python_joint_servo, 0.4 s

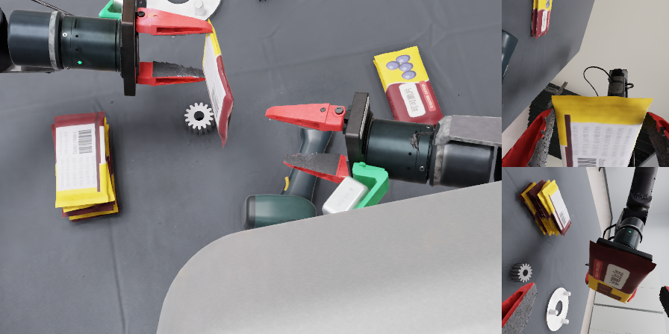R joints 15 130 -32 -85 -39 -19, 337 -26 236, 42 86 -29, 28 19 94, 87. L joints -23 147 -102 -74 53 -9, 461 49 217, -20 -97 -16, 29 -22 93, 66. Camera 156 57 785, 27 -6 -96, -22 -98 0
right.servo_j([0.260, 2.272, -0.562, -1.480, -0.674, -0.332])
right.gripper.move(0.087)
left.servo_j([-0.405, 2.573, -1.779, -1.294, 0.931, -0.159])
left.gripper.move(0.066)

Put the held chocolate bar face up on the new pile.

right.servo_j([0.214, 2.257, -0.556, -1.607, -0.641, -0.253])
right.gripper.move(0.088)
left.servo_j([-0.254, 2.858, -2.232, -1.583, 1.408, 0.239])
left.gripper.move(0.025)
